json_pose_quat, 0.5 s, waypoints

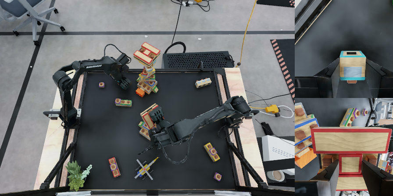R -24 -18 171, 65 46 -60, 47 38 80, 31. L 273 190 21, 12 -12 -99, -71 -71 0, 31. Camera -295 17 1010, 41 0 -91, 0 -100 0
{"right": {"position": [-0.024, -0.018, 0.171], "rotation": [0.212, 0.398, 0.802, 0.392], "gripper": 0.031}, "left": {"position": [0.273, 0.190, 0.021], "rotation": [0.031, 0.920, -0.382, 0.079], "gripper": 0.031}}

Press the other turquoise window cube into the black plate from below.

{"right": {"rotation": [0.213, 0.398, 0.802, 0.391], "gripper": 0.000}, "left": {"position": [0.274, 0.190, 0.063], "rotation": [0.031, 0.920, -0.382, 0.078], "gripper": 0.000}}
